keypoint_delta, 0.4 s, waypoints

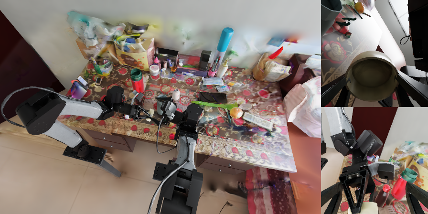R -29 575 354, -90 1 43, 41 -30 86, 88. L -60 669 372, 95 26 -17, 12 -81 -58, 60. Camera 809, 0 85 53, 100 0 0

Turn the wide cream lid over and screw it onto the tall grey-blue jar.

R475542493499501470483488482 L463485496493485515514429454
